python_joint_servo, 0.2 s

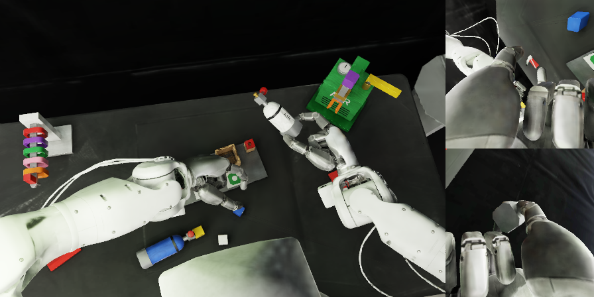R joints 22 -61 48 109 -56 -34 -4, 473 -189 176, 52 82 -24, -76 57 30, 40, tips -55 -70 201, -52 -120 200, -27 -76 100, -7 -79 93, 14 -82 85. L joints 104 -31 -36 96 -45 -1 2, 362 -49 122, -50 -52 -69, 86 -36 -36, 38, tips -49 71 197, -47 119 197, -26 77 98, -6 78 94, 16 80 88. Camera 170 25 1028, 32 -6 -94, -18 -98 0
right.servo_j([0.385, -1.071, 0.833, 1.904, -0.974, -0.599, -0.075])
right.gripper.move(0.040)
right.move_thumb(-0.055, -0.070, 0.201)
right.move_index(-0.052, -0.120, 0.200)
right.move_middle(-0.027, -0.076, 0.100)
right.move_ring(-0.007, -0.079, 0.093)
right.move_little(0.014, -0.082, 0.085)
left.servo_j([1.822, -0.538, -0.631, 1.669, -0.789, -0.010, 0.037])
left.gripper.move(0.038)
left.move_thumb(-0.049, 0.071, 0.197)
left.move_index(-0.047, 0.119, 0.197)
left.move_middle(-0.026, 0.077, 0.098)
left.move_ring(-0.006, 0.078, 0.094)
left.move_little(0.016, 0.080, 0.088)

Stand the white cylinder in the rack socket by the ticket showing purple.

right.gripper.move(0.000)
left.servo_j([1.820, -0.554, -0.625, 1.670, -0.774, 0.003, 0.029])
left.gripper.move(0.041)
left.move_thumb(-0.048, 0.071, 0.197)
